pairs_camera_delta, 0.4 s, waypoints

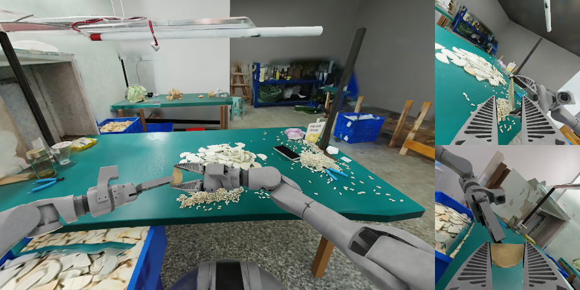R -155 116 654, -98 1 21, 9 -89 44, 68. L -185 132 649, 81 -16 57, 49 -35 -80, 51. Base. Camera 521, -3 -90 -43

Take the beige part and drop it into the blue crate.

R: position x=+0 y=+0 z=+0 grip=-4 | L: position x=+20 y=-7 z=+13 rotation rx=+0.4 ry=+0.1 rz=+0.0 grip=-3 | base forward=+0 left=+0 turn_left=+0.0
